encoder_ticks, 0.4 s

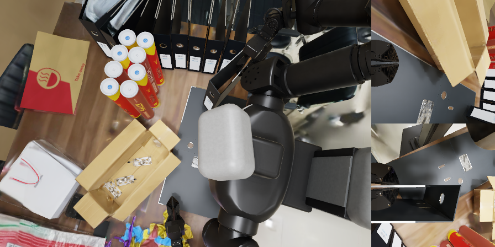R joints -36 -177 87 -150 -40 -30 46, 67 -352 330, 15 34 -93, 91 -41 0, 3. L joints 56 23 26 -123 0 -5 -63, 188 243 82, 36 -71 -60, -90 -42 -4, 0. Camera 176 58 1112, 5 -18 -98, -96 -29 0
1640,33,3042,342,1593,1707,2573,3,2680,2313,2349,643,2053,1988,1336,0

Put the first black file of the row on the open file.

1687,37,3004,269,1570,1755,2497,0,2680,2313,2349,643,2053,1988,1336,0
